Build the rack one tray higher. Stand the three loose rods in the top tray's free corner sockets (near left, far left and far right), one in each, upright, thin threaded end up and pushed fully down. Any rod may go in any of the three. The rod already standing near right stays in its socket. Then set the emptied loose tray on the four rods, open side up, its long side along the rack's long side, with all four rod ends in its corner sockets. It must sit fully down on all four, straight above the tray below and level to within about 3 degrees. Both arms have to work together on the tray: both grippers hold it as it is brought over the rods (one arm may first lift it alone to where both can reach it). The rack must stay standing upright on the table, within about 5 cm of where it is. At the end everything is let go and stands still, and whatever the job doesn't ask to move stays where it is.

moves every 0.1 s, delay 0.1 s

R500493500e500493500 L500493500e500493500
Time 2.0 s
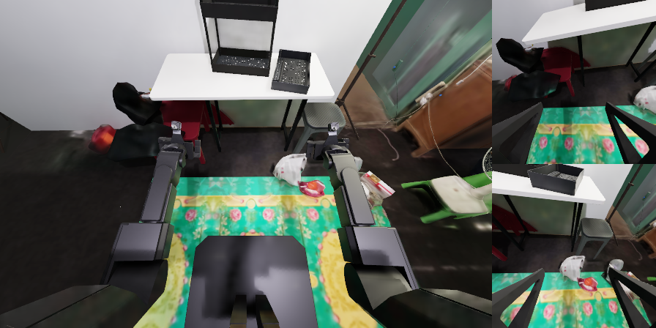C560 R581632348510552585599485497099e585610230 L440633351491552585599516501099e434610233

R500484502e500486501 L500485501e500486500
R500477502e500479501 L500478501e500479501
R500472501e500473501 L500472501e500474500
R500468500e500469500 L499467500e500469500
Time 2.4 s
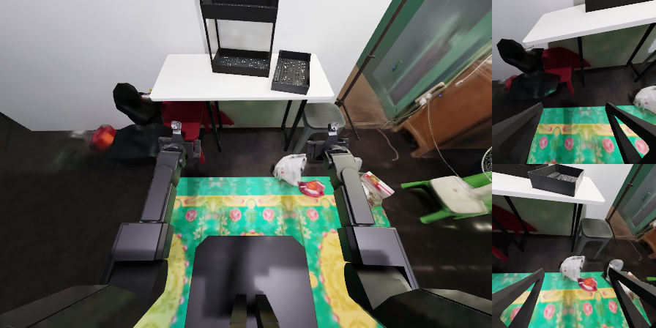C560 R581632348510552585599485497099e585610230 L440633351491552585599516501099e434610233

R500464500e500465500 L499464500e500465500
R500460501e500461501 L500461501e500461501
R499456503e499458501 L500457502e500458500
R500456502e499454500 L500456502e501454500
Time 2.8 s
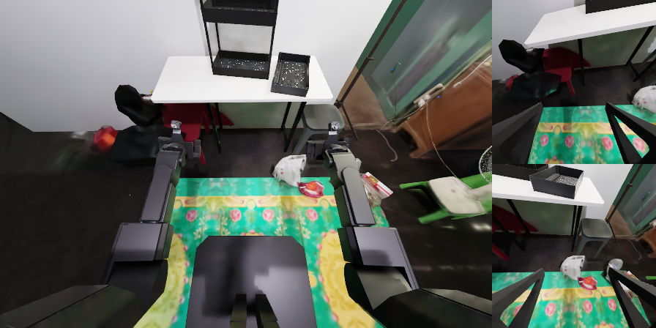C560 R578620349510553584599486497099e582600231 L438621352490553584599516501099e431600234

R501456502e499450500 L500456501e502450500
R499455502e498446500 L500456501e503446499
R498455503e496443500 L500456502e503443499
R497455503e494439500 L500456502e505439499
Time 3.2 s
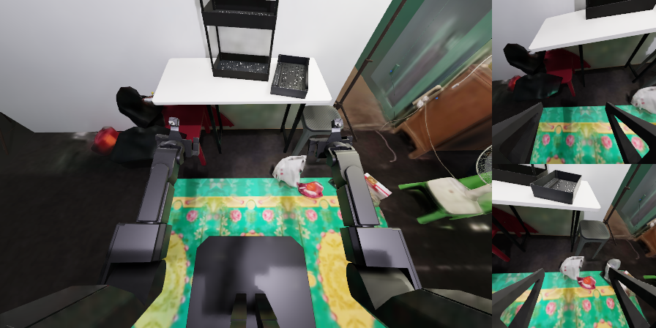C560 R578623343509553584599486498099e584606226 L436624344489554584599516502099e430606227

R498454504e493436500 L501456503e506436499
R498461504e493439499 L501461503e508439499
R498467504e492442499 L501467504e509442499
R498467502e491438498 L500465503e509438499
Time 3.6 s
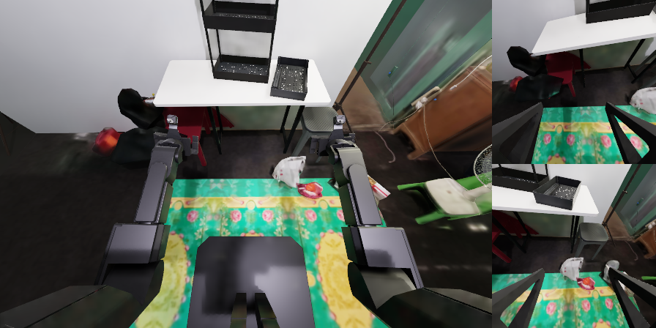C560 R578620350510552585599486497099e584605233 L437622352490553584599516502099e429605235

R498470502e491441498 L500469503e509441499
R498466502e491437498 L500465503e509437499
R498469502e491440498 L500468503e509440499
R498465502e491436498 L501464503e509436499
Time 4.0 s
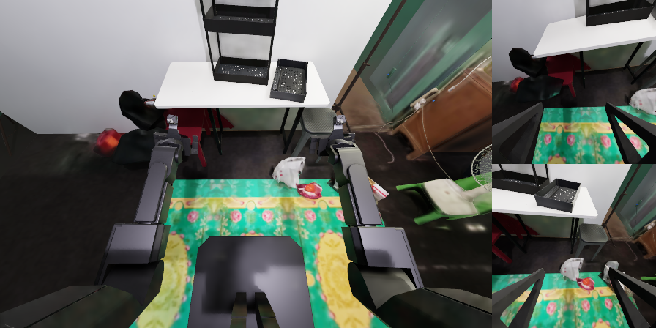C560 R578619350510553584599486497099e585604233 L437620352490553584599516502099e430604235

R498468502e491439498 L500467503e509439499
R498471503e491442498 L500469503e509442499
R498467502e491438498 L500466503e509439499
R498471502e491441498 L499469503e509442499
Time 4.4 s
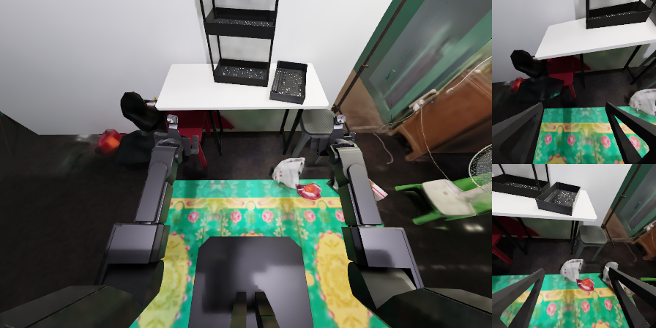C561 R576622344510552585599486497099e582607227 L434624345490553584599516502099e427607229

R498467502e491438498 L500465503e510438499
R498470502e491440498 L499468503e510441499
R498466502e491437498 L499464503e509437499
R498469502e491439498 L500467503e509440499
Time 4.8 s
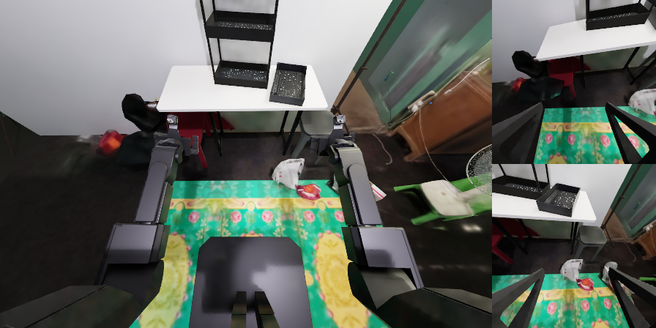C560 R577622349511553584599486496099e582608232 L436624352491553584599516501099e427607235

R498472503e491442498 L500469504e510443499
R498468502e491438498 L500466503e510439499
R498471502e491441498 L499469503e509442499
R498467502e491438498 L500465503e510438499
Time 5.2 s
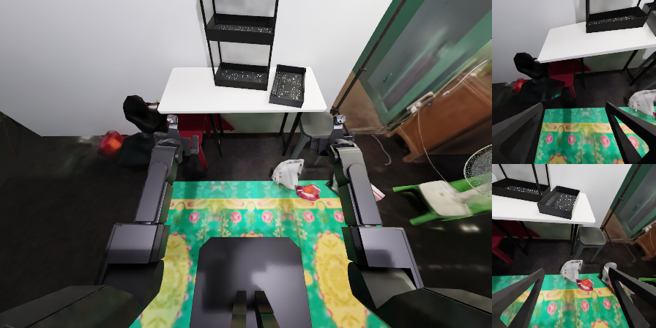C560 R578620350509552585599486497099e584606232 L436622351490553584599516502099e429606234

R498470502e491440498 L499468503e509441499
R498466502e491437498 L499465503e510437499
R498470502e491440498 L499468503e510440499
R498472502e491443498 L499470503e509443499
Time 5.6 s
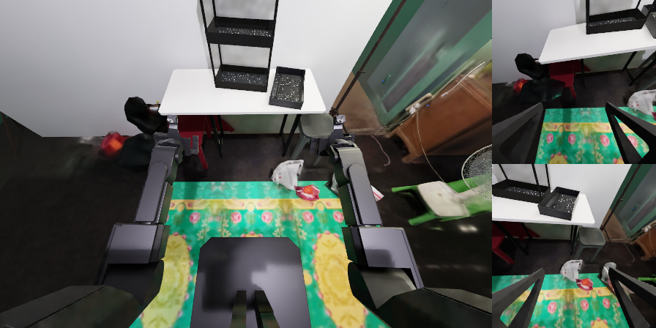C561 R578620350509553585599486498099e584605233 L437621351489553584599516502099e430605234

R498476502e491446498 L499474503e509446499
R498479501e491449498 L500477502e509449499
R499482501e491452498 L500480502e509452499
R499481501e492455498 L499482501e509455499
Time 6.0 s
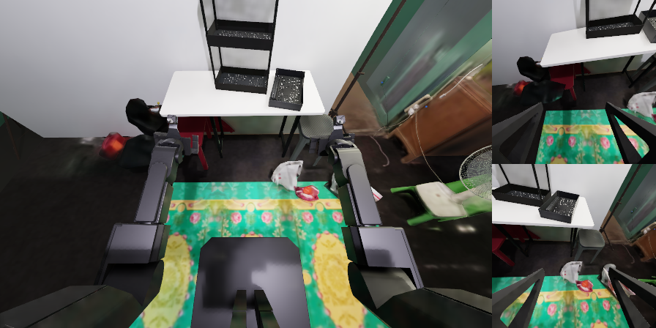C560 R579620350509551585599486498099e585604233 L438621351490552585599516502099e431604234

R500482500e493458498 L500482501e509458499
R499482500e493461498 L502482501e509461499
R499483500e493464498 L500482501e507464499
R499483500e493467499 L499482500e505466499
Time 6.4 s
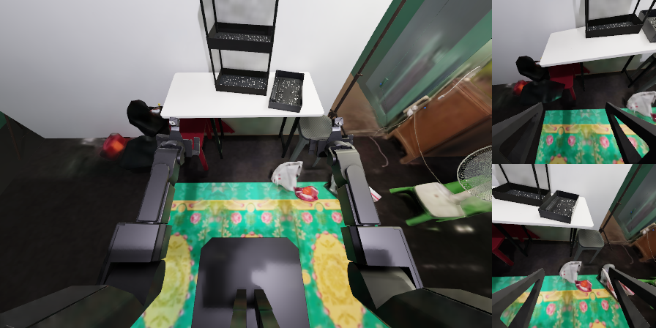C561 R581622348510551585599485498099e587605230 L441624349491552585599516501099e433604232

R500483500e495469499 L499482500e505469499
R501483500e496471499 L500483500e504472499
R502483500e497474499 L500484500e503474499
R501483500e498477499 L500484499e502477499
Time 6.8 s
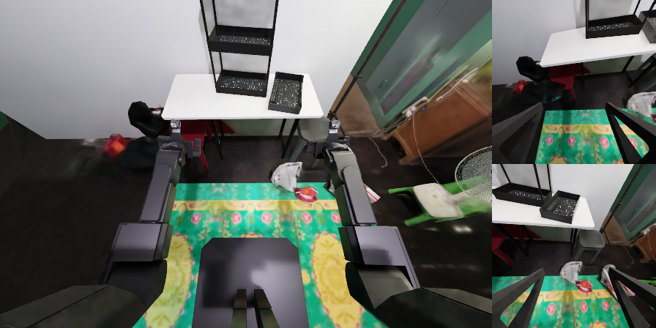C560 R577627349510551585599485498099e581606231 L436628351491552585599516501099e429606233

R502483500e499480500 L499483500e501480499
R501484500e499483500 L500485500e501483499
R501487500e500485500 L500487500e501486499
R500490500e500488500 L501491500e501489499
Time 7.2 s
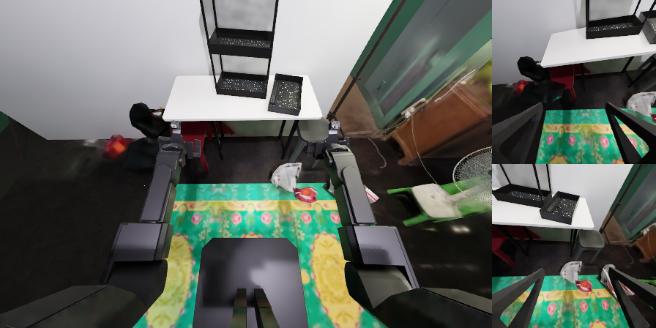C560 R578627351509552585599485498099e582607233 L437629352490552585599516502099e431607234

R500493500 L501494500
R500496500 L501497500
hold
hold
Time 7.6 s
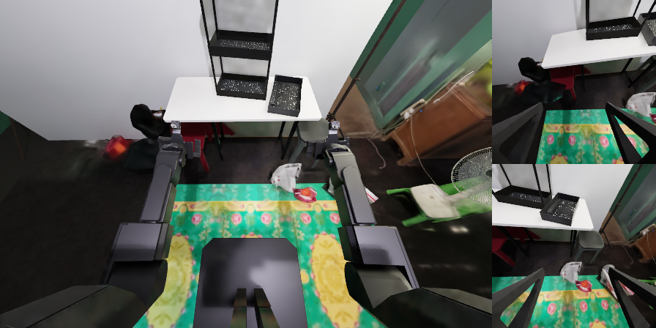C560 R578628351509552585599485498099e582607233 L437630352490552585599516502099e431607234

hold
R504500498498501500493
R508501496496501501493
R520500492492503503489
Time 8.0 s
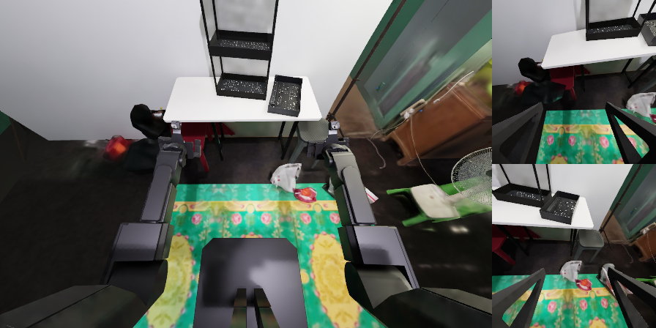C560 R578629350509555583599487498092e583607233 L437630352490552585599516502099e431607234

R532500487488506504493
R547495484486508504489
R552495481483509506492
R554496481483510505489
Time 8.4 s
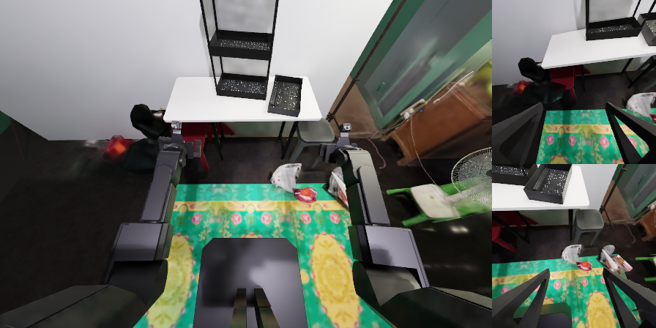C560 R592634341510576564599495491078e589605232 L437630352490552585599516502099e431607234

R553493485484509505493
R545496487485508505489
R543500487486508504492
R535501489488506505489
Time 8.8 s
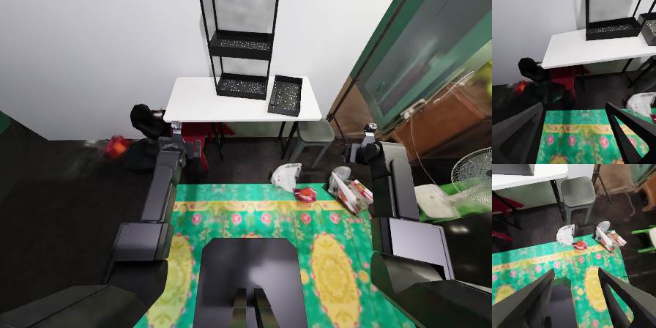C560 R609634334510590543598499481063e597601235 L437630352490552585599516502099e431607234

R533500490489506504493
R530499491490506503489
R526499492491505503492
R519499495494503502489e519486504
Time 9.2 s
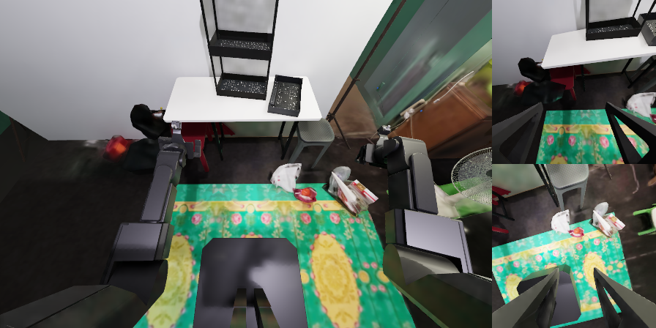C560 R619635329507596528597500475049e603598237 L437630352490552585599516502099e431607234

R515498498497503501493e519487502
R509498499
hold
R497500502
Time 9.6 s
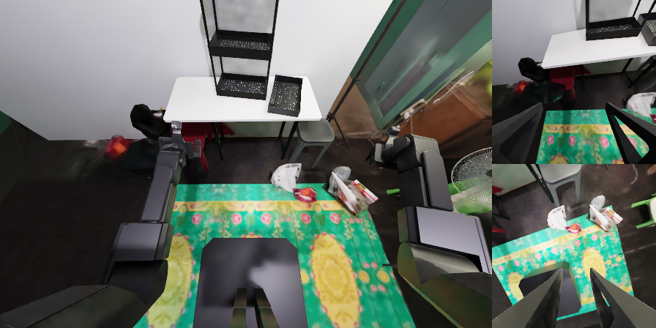C560 R624634328507597525596500472042e607595238 L437630352490552585599516502099e431607234

R497500502
R498499502
hold
hold
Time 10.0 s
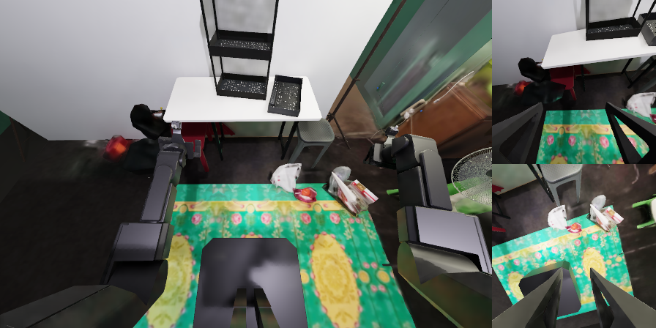C560 R623634328507597525596500472042e607595238 L437630352490552585599516502099e431607235

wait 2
B505501501
B510502501
B514503501
B518504501
B520505501
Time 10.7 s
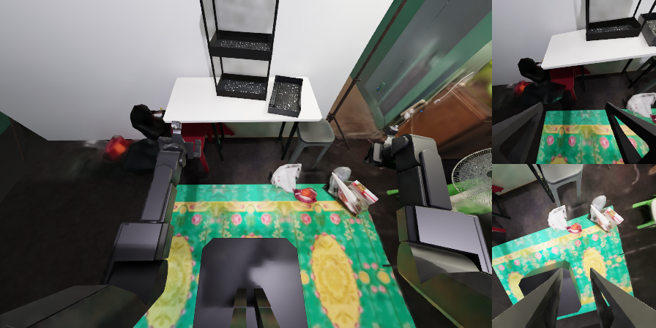C560 R623634329507597525596500472042e607595239 L437630353490552585599516502099e431607235

B520505501
B520506501
B520506501
B520506501
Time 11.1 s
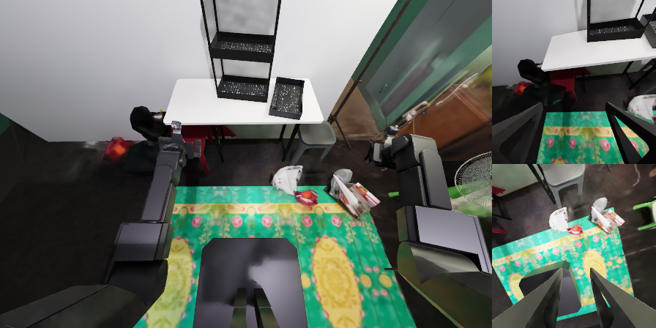C560 R624632328507597525596500471042e607593238 L438628354491552585599516501099e431605236

B520506501
B520505501
B520505501
B520505501
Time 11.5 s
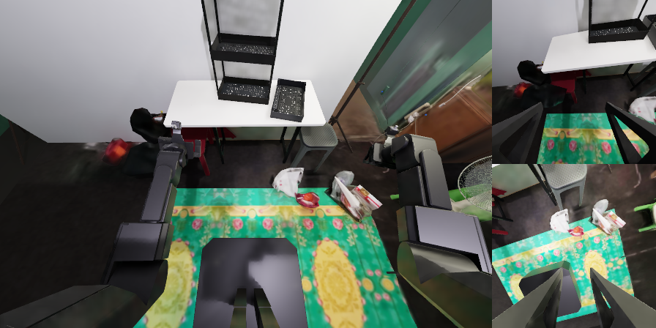C560 R625633329507597525596500472042e609594239 L439629354490552585599516502099e433606236

B520505501
B520506501
B520506501
B520506502
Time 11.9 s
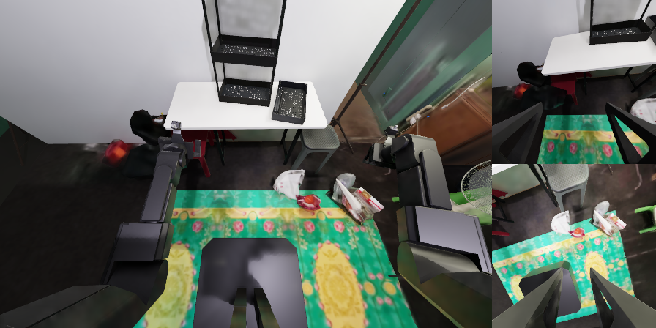C560 R622633330507597525596500472042e606594240 L436629354490552585599516501099e430606236

B520506502
B520505501
B520505501
B520505501
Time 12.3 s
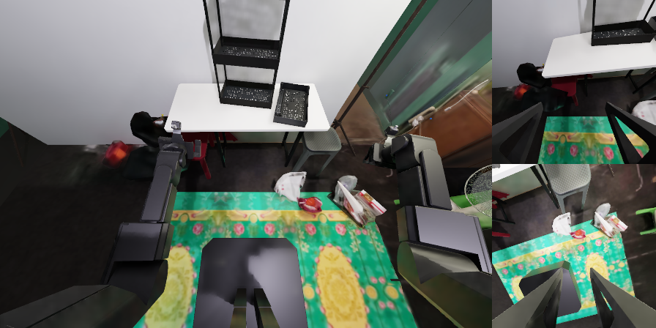C561 R621632327507597525596500472042e605592237 L435627352490552585599516501099e429605234

B520505501
B520506501
B520506501
B520506501
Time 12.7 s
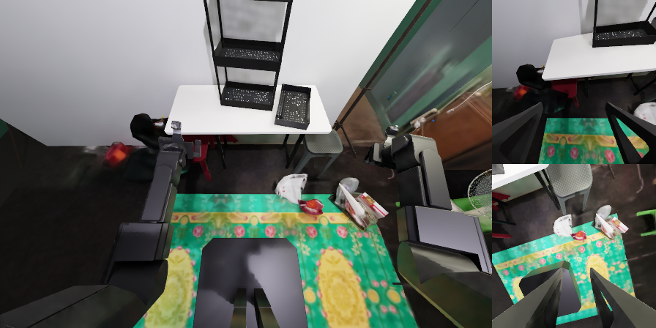C561 R625632326507597525596500472042e609592236 L439627351490552585599516502099e433605233

B520505501
B520505501
B520505501
B520505501
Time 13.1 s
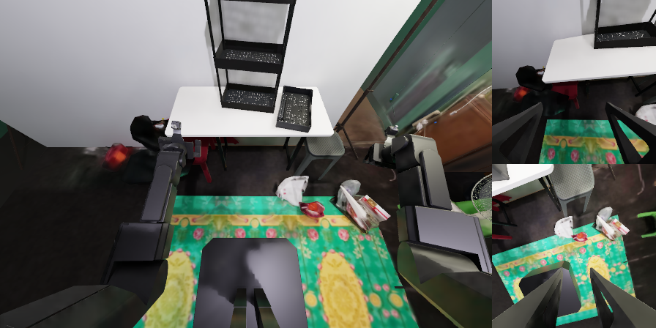C560 R621632329507597525596500472042e605593239 L435628353490552585599516502099e429605235

B520506501
B520506502
B520506502
B520505501
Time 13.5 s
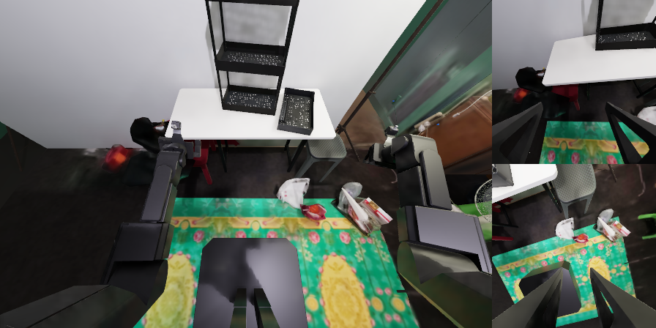C560 R628634330507597525596500472042e612594240 L442629354490552585599516502099e436607237

B520505501
B520505501
B520505501
B520506501
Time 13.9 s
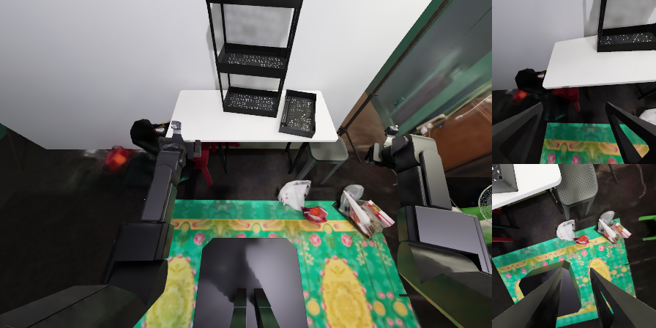C561 R621633328507597525596500472042e605594238 L435629352490552585599516502099e429606234

B520506501
B520506501
B520506502
B520505502
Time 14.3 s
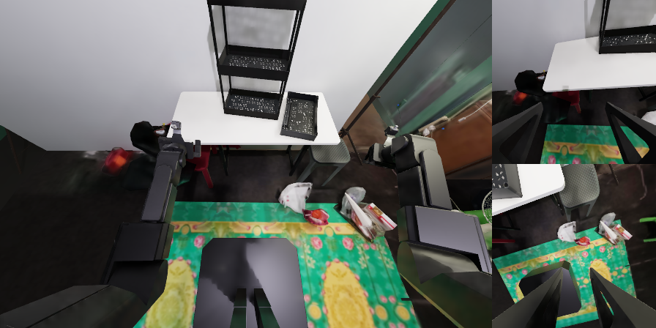C560 R620634328507597525596500472042e604594238 L434629353490552585599516502099e428606235

B520505501
B520505501
B520505501
B520506501
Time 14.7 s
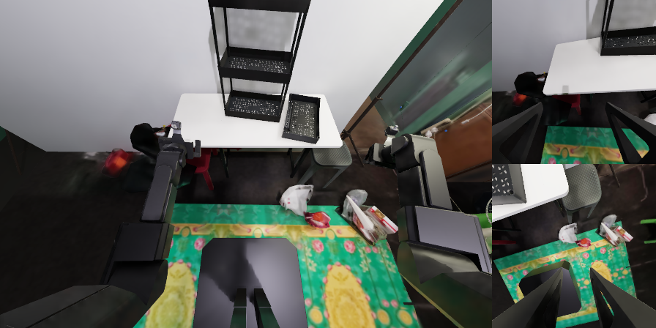C560 R628632328507597525596500473042e613592238 L442627351490552585599516502099e437605233

B520506501
B520506501
B520505501
B520505501
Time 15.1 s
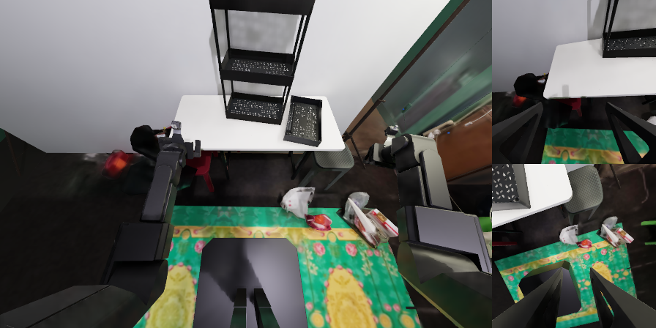C561 R622633334507597525596500472042e606594243 L436629358490552585599516502099e430606240

B520505501
B520505501
B520506501
B520506501
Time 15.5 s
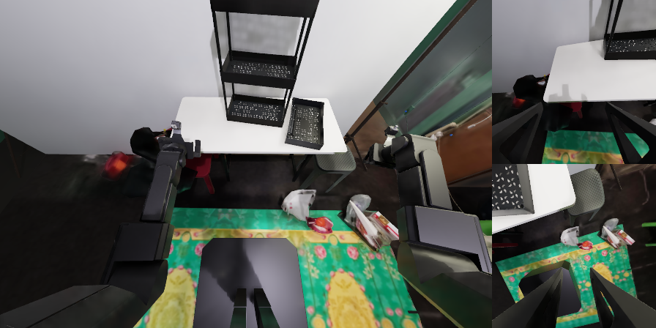C561 R622635326507597525596500472042e606596236 L437630351491552585599516501099e430608233

B520506502
B520505502
B520505501
B520505501
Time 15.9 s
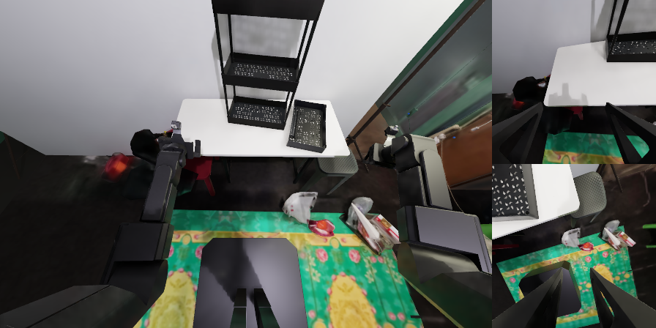C561 R623635328507597525596500473042e608596238 L437630350489552585599516503099e432608233

B520505501
B520506501
B521506501
B521506501
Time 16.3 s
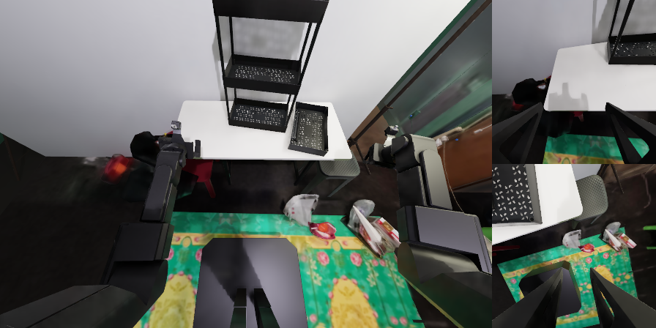C561 R624629329507597525596500472042e608589239 L438624353490552585599516502099e432602235

B521505502
B520505501
B520505501
B520505501
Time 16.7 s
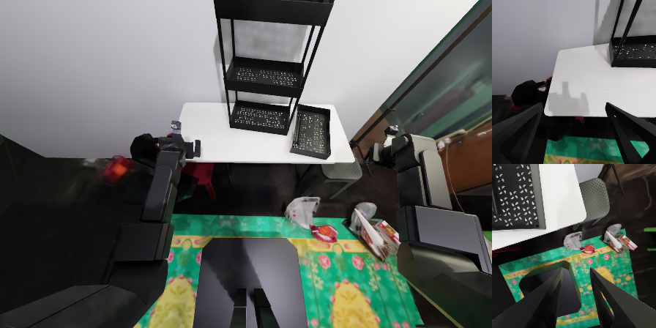C560 R625631328507597525596500472042e610592238 L440627352490552585599516502099e434604234

B520506501
B520506501
B520506501
B520506502
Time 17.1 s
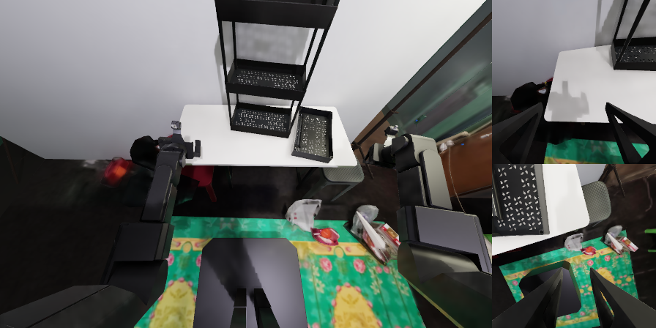C560 R624636333507597525596500472042e609597242 L439632356490552585599516502099e433609238

B520505501
B520505501
B520505501
B520505501
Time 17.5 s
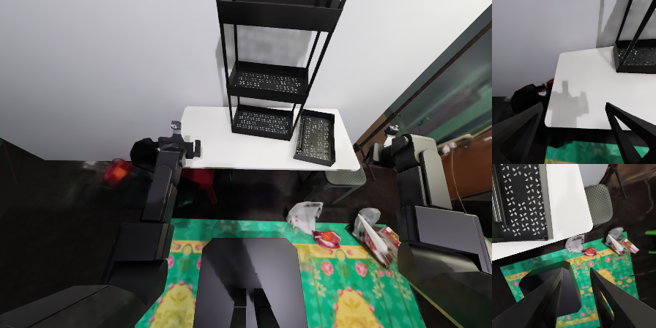C560 R624634327507597525596500472042e608594236 L438629350490552585599516502099e433606232

B520505501
B520506502
B520506502
B520506501
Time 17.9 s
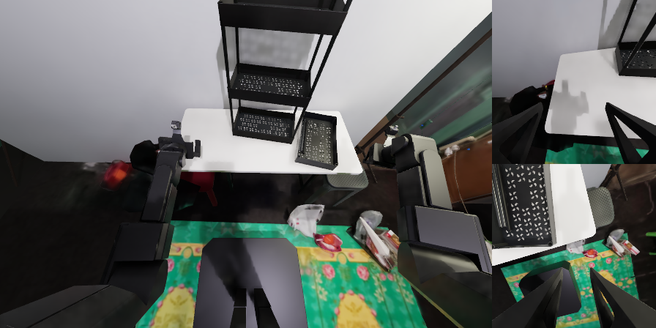C560 R621633325507597525596500473042e606594235 L435629349490552585599516502099e430606231

B520505501
B520505501
B520505501
B520505501
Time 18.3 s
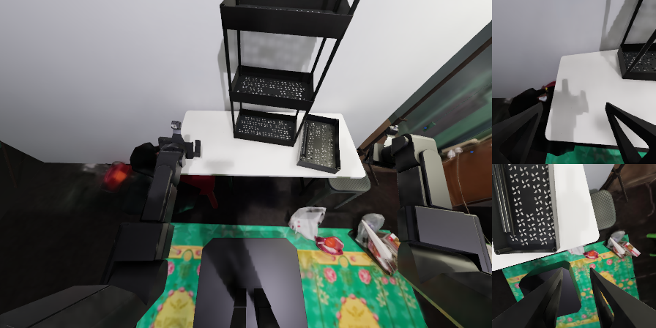C560 R619632331507597525596500472042e603592241 L433627355490552585599516502099e427605237

B520506501
B520506501
B520506502
B520505502
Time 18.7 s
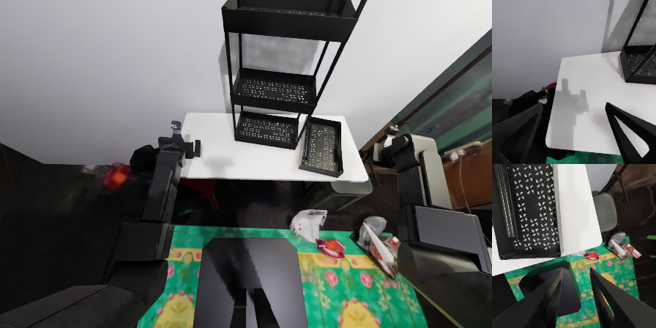C561 R621634326507597525596500472042e606595236 L435630350490552585599516502099e430607232

B520505501
B520505501
B520505501
B520506501
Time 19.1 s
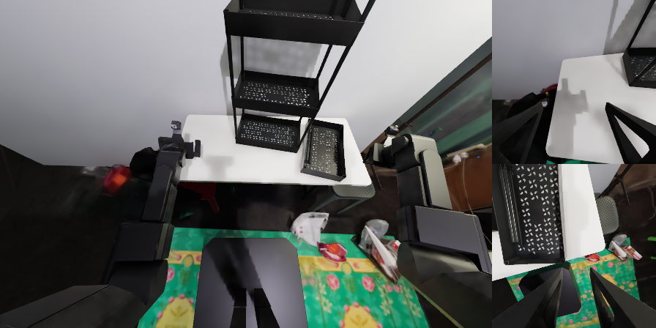C561 R621634329507597525596500474042e607594239 L435629351489552585599516503099e431607233

B520506501
B520506501
B520505502
B520505501
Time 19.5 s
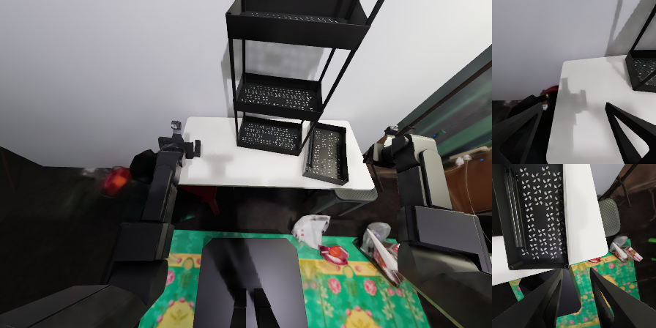C560 R619631328507597525596500472042e604591238 L433626352490552585599516502099e428604234

B520505501
B520505501
B520505501
B520506501
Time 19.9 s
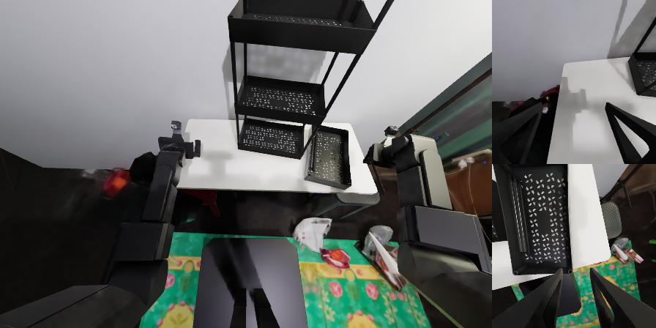C560 R618636330507597525596500472042e603596239 L432631353490552585599516502099e427609235

B520506501
B520506501
B520505502
B520505502
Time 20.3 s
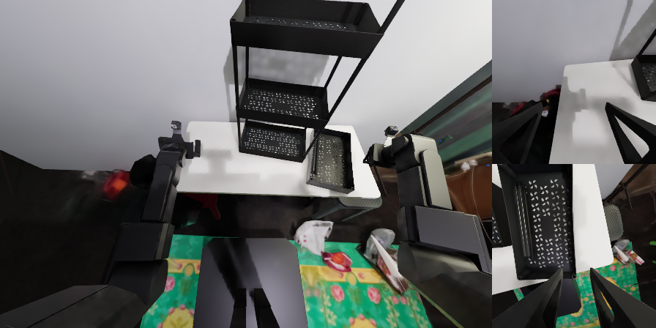C560 R624635330507597525596500472042e607595240 L438630355491552585599516501099e432608237

B520505501
B520505501
B520506501
B520506501
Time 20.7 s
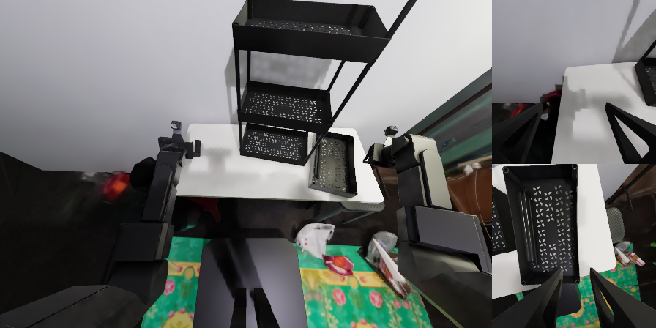C560 R623634331507597525596500473042e607594241 L437629355490552585599516502099e431607237

B520506501
B520505501
B520505501
B520505501
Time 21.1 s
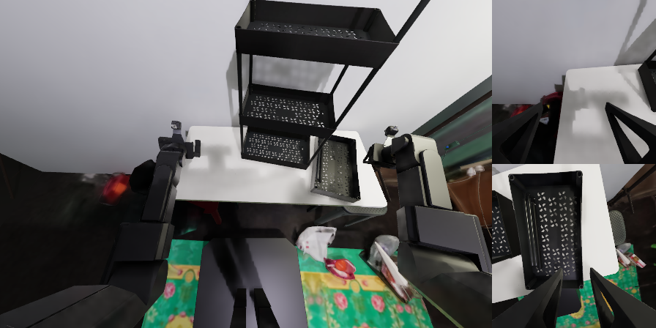C560 R622633331507597525596500473042e608593241 L436628353489552585599516503099e432606234

B516504501
B511503501
B506502501
hold
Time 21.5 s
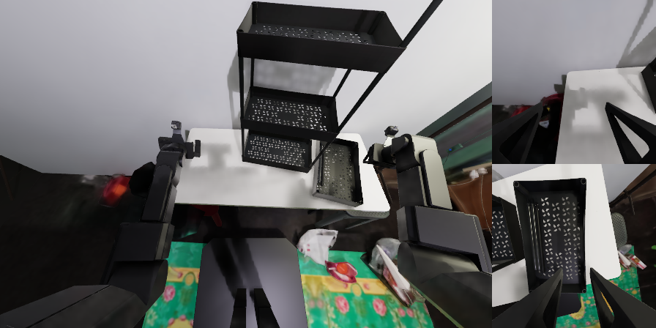C560 R620636330507597525596500472042e604597239 L435632355490552585599516501099e429609237

hold
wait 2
R502502498501500500494
R503505497501500500494
R507513493502500500500
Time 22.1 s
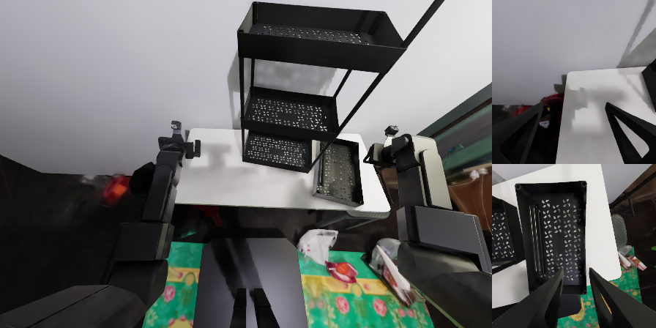C560 R621636330507596527596500472036e605597238 L435632354490552585599516501099e429609237

R511523488502500499500e507496485
R515532482501501500500e507496483
R519534482501501498500
R512527486
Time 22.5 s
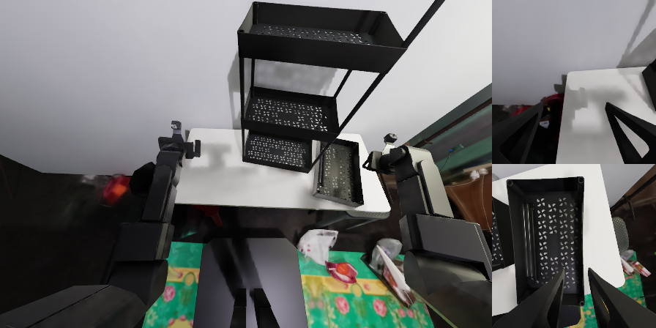C560 R625646327509594533596501473036e606597235 L435632354490552585599516501099e429609237

R507529489
R505529494500500500500
R505530493
R502526494
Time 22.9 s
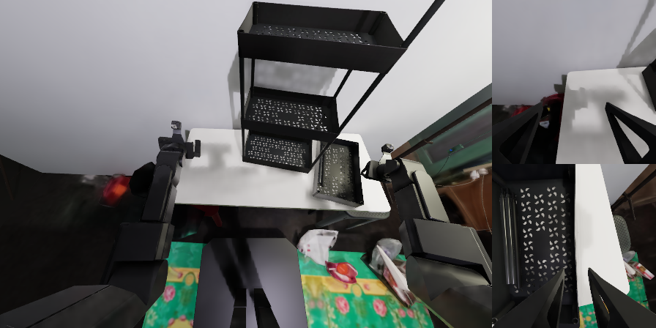C560 R628656324509594534596501472036e606597233 L435632354490552585599516501099e429609237

R498522496
R496517500
R496513502
R497510501
